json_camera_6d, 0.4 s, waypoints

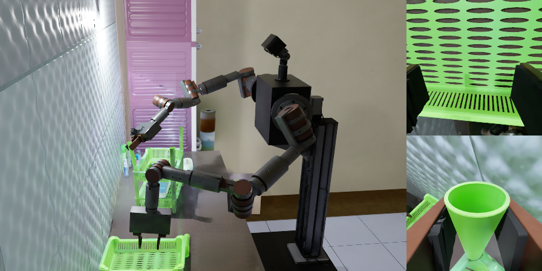R -325 50 1731, -58 67 -47, -61 2 79, 26. L -199 401 1423, -10 93 35, 99 8 7, 58. Camera 958, 0 -94 -34
{"right": {"position": [-0.325, 0.050, 1.731], "rotation": [-0.537, -0.746, -0.394, -0.610, 0.021, 0.792], "gripper": 0.026}, "left": {"position": [-0.199, 0.401, 1.423], "rotation": [-0.037, -0.350, 0.936, 0.994, 0.080, 0.069], "gripper": 0.058}}

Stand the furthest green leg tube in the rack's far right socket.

{"right": {"position": [-0.328, 0.050, 1.734], "rotation": [-0.526, -0.748, -0.405, -0.614, 0.005, 0.789], "gripper": 0.000}, "left": {"position": [-0.127, 0.370, 1.506], "rotation": [-0.017, -0.348, 0.937, 0.998, 0.055, 0.039], "gripper": 0.042}}
